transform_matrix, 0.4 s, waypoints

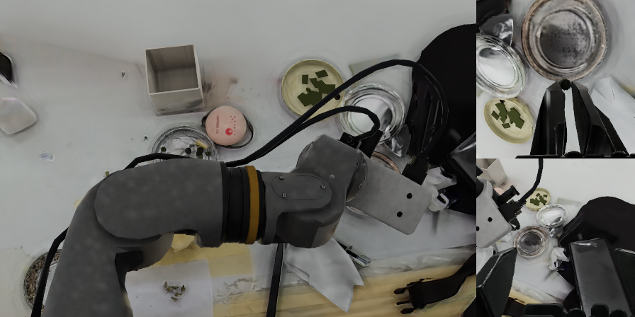R 167 -276 188, 75 34 -57, 39 -92 -3, 82. L 243 -131 48, 18 -29 -94, -77 55 -32, 8. Camera 97 14 711, 26 -3 -96, -13 -99 0
right matrix: 0.539 0.387 0.748 0.167 0.197 -0.921 0.335 -0.276 0.819 -0.033 -0.573 0.188; gripper: 0.082
left matrix: -0.606 -0.774 0.183 0.243 -0.785 0.547 -0.289 -0.131 0.123 -0.319 -0.940 0.048; gripper: 0.008

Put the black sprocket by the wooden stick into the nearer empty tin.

right matrix: 0.539 0.387 0.748 0.167 0.198 -0.921 0.335 -0.276 0.819 -0.032 -0.573 0.188
left matrix: -0.597 -0.772 0.218 0.252 -0.795 0.533 -0.289 -0.160 0.107 -0.346 -0.932 0.043; gripper: 0.000
